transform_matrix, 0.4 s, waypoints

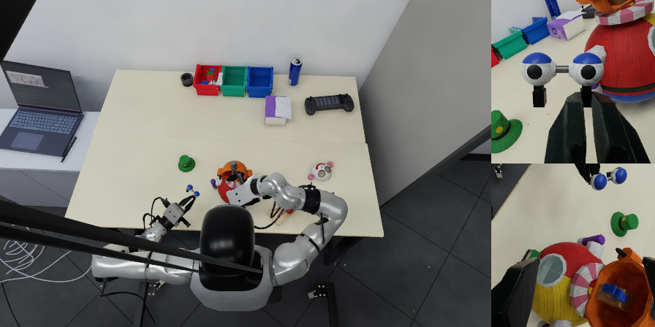R 229 15 230, 16 69 -70, 75 38 54, 70. L 238 160 136, 77 -62 -11, -62 -72 -30, 7. Camera -110 -47 1058, 47 3 -88, 2 -100 -2
right matrix: -0.641 0.750 0.160 0.229 0.614 0.377 0.693 0.015 0.460 0.543 -0.703 0.230; gripper: 0.070
left matrix: -0.107 -0.625 0.773 0.238 -0.304 -0.720 -0.624 0.160 0.947 -0.302 -0.113 0.136; gripper: 0.007

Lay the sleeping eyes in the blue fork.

right matrix: -0.687 0.722 0.080 0.203 0.670 0.586 0.456 0.060 0.282 0.367 -0.887 0.209
left matrix: -0.290 -0.469 0.834 0.245 -0.135 -0.843 -0.521 0.118 0.947 -0.264 0.181 0.162; gripper: 0.000
